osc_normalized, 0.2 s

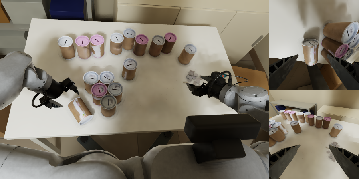R 375 -212 206, 71 31 -63, 40 -92 0, 82. L 335 321 111, -4 -43 -90, 49 -79 36, 83. Camera 2 179 856, 45 -16 -88, -9 -99 14

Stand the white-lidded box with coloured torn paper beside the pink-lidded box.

[-0.036, -0.395, -0.042, 0.018, -0.041, 0.015, -1.00, -0.001, 0.000, -0.002, -0.002, 0.000, 0.002, -1.00]
